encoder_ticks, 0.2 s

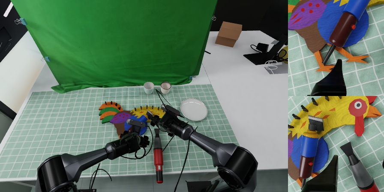R joints 42 94 -69 -18 55 81, 307 -104 129, 35 -1 -94, -49 -85 -18, 73. L joints -57 95 -62 31 48 -60, 261 38 98, 45 -5 -89, -26 -96 -8, 73. Camera -54 5 859, 62 -2 -79, -3 -100 0
2521,3117,1267,1848,2678,2967,73,1394,3124,1340,2395,2589,1370,73

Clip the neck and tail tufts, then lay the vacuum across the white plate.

2555,3054,1341,1805,2669,2971,74,1434,3131,1328,2390,2587,1466,74
